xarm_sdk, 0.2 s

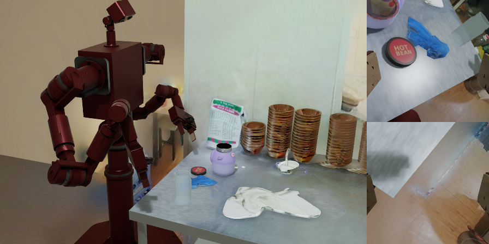R 341 -422 147, 26 1 -97, 59 -79 15, 74. L 340 62 142, 52 -71 -48, -42 -69 58, 74. Camera 955 -1677 881, -32 88 -34, 94 34 0
right.set_servo_cartesian([340.6, -422.4, 147.4, 171.1, -12.2, 38.5])
right.set_gripper_position(849)
left.set_servo_cartesian([339.6, 61.7, 141.7, 129.2, -41.2, 7.6])
left.set_gripper_position(849)

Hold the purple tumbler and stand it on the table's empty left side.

right.set_servo_cartesian([340.5, -422.4, 147.5, 171.0, -12.2, 38.5])
right.set_gripper_position(850)
left.set_servo_cartesian([386.4, 47.4, 214.6, 132.7, -54.5, 6.1])
left.set_gripper_position(848)
